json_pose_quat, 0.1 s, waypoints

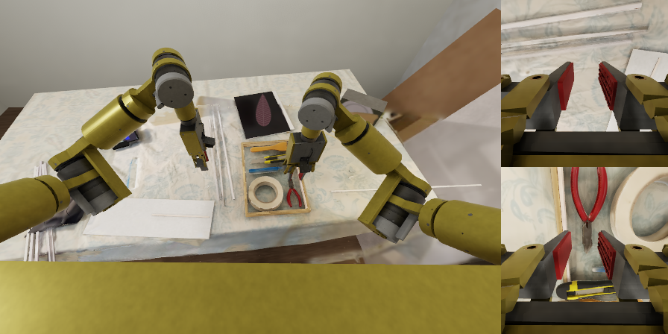R 425 -148 76, -1 0 -100, -9 100 0, 31. L 454 165 112, 1 0 -100, -100 -9 -1, 29. Base. Head 0 55. Camera 63 0 684, 55 1 -84, 1 -100 -1
{"right": {"position": [0.425, -0.148, 0.076], "rotation": [0.004, 0.043, -0.999, -0.001], "gripper": 0.031}, "left": {"position": [0.454, 0.165, 0.112], "rotation": [0.003, -0.739, 0.674, -0.005], "gripper": 0.029}, "base": [0.000, 0.000, 0.000], "head": [0.000, 0.960]}

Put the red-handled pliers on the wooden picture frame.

{"right": {"position": [0.415, -0.208, 0.106], "rotation": [0.001, 0.041, -0.999, -0.005], "gripper": 0.032}, "left": {"position": [0.454, 0.166, 0.112], "rotation": [0.004, -0.740, 0.673, -0.004], "gripper": 0.031}, "base": [0.000, 0.000, 0.001], "head": [0.000, 0.956]}
